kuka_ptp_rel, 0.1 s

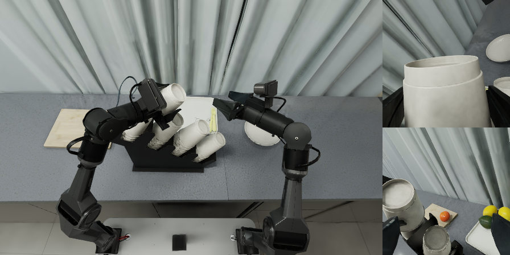R joints -5 82 -109 63 64 -22, 318 -136 447, 64 75 -14, 66 -64 -39, 84. L joints -34 94 -133 -9 63 41, 324 25 433, 69 -64 -33, -69 -46 -56, 71. Camera -82 -27 883, 56 -2 -83, 1 -100 3

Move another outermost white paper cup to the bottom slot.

R: PTP_REL {A1 0.47, A2 0.23, A3 0.07, A4 -0.18, A5 -0.61, A6 -0.21}
R: GRIP(83.8)
L: PTP_REL {A1 -2.91, A2 2.94, A3 -2.67, A4 2.13, A5 -2.16, A6 -1.63}
L: GRIP(66.0)
